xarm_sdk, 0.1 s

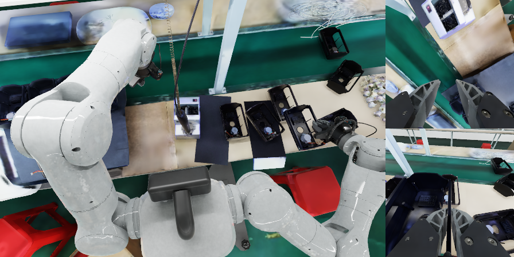R 251 -597 182, 74 8 -66, 11 -99 0, 6. L 493 102 309, 19 10 -98, -80 59 -10, 33. Camera 36 -24 965, 32 -5 -95, -14 -99 0
right.set_servo_cartesian([250.6, -597.0, 181.9, 179.6, -48.4, 6.5])
right.set_gripper_position(67)
left.set_servo_cartesian([492.8, 101.8, 308.6, -174.3, 11.0, -125.4])
left.set_gripper_position(356)

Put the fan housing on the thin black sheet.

right.set_servo_cartesian([223.5, -651.7, 145.9, 180.4, -47.8, 0.6])
right.set_gripper_position(0)
left.set_servo_cartesian([492.8, 101.9, 308.6, -174.4, 11.0, -125.3])
left.set_gripper_position(360)
